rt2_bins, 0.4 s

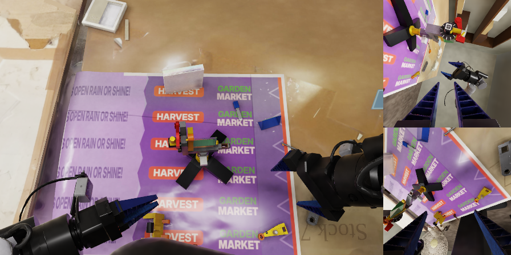R 310 -185 178, 8 39 -92, -56 -74 -37, 95. L 213 91 209, 64 -75 -16, 27 2 96, 32. Camera 153 -4 862, 34 7 -94, 21 -98 0

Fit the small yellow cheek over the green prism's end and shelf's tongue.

0 115 103 124 117 106 148 20 128 128 128 128 128 128 175
